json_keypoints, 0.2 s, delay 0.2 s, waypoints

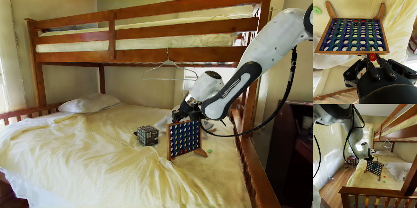R 691 -56 258, 63 -10 -77, 17 99 1, 31. Camera 161 603 523, 71 -67 -20, -68 -73 2
{"arm": {"points": [615.3, -43.7, 350.1, 686.4, -80.7, 257.3, 695.1, -30.8, 257.9]}}

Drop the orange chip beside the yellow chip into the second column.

{"arm": {"points": [614.1, -43.8, 350.6, 684.1, -89.3, 258.1, 695.6, -23.6, 258.6]}}
